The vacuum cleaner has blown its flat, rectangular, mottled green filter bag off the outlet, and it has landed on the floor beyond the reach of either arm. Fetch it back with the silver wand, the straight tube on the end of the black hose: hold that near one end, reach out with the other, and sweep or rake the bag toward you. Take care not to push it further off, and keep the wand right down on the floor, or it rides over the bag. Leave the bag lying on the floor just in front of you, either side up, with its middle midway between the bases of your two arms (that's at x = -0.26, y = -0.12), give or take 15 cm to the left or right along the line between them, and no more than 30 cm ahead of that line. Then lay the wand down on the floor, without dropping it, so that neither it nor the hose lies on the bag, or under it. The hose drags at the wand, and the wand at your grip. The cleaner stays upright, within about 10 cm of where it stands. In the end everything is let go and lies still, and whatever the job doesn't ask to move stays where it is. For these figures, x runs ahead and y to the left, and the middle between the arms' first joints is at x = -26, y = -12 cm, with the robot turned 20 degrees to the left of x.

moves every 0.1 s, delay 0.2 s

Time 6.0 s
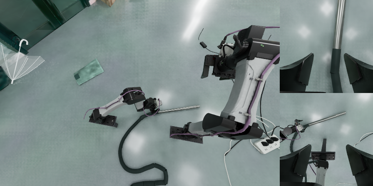C564 R587620326508590544598502480087 L525751328576562517522499403077

L511510489501507497500
L511509490500507497500
L512507491500506497500
L511508490500506497500
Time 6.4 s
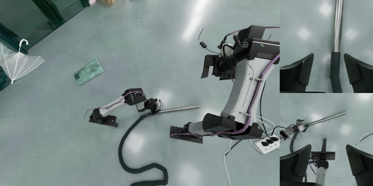C564 R587620326508590544598502480087 L528754327578561515519500402077

L509509490500506498500
L505508489500506498500
L503506490500506499500
L503504491500505498500
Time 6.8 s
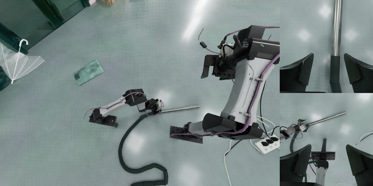C564 R587620326508590544598502480087 L530755326579560515518500402077

L503503492500505498500
L503503492500505498500
L503502493500504498500
L504500495500503498500
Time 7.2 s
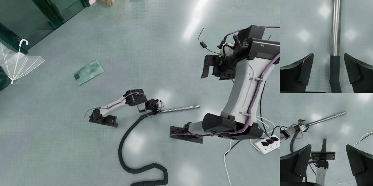C564 R587620326508590544598502480087 L530756325579560513516500401077

L504498498
L503497500
L501499501
hold
